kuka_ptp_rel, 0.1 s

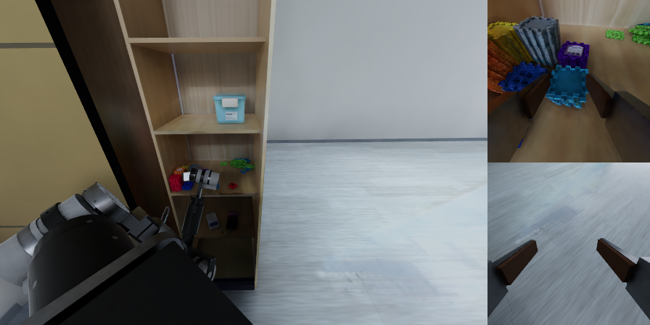R joints 111 -76 -85 -78 17 52 -8, 703 -486 -211, 75 -1 -66, -2 -100 0, 74. L joints -108 -95 75 -122 36 85 -18, 579 761 45, 53 63 -56, 77 -64 0, 43. Torso joints 494. Base. Head 40 29. Camera 113 35 584, 67 57 -48, 64 -77 -1

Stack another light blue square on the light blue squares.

L: PTP_REL {A1 0.36, A2 -0.09, A3 -0.09, A4 0.21, A5 -0.05, A6 -0.52, A7 -0.25}
L: GRIP(29.6)
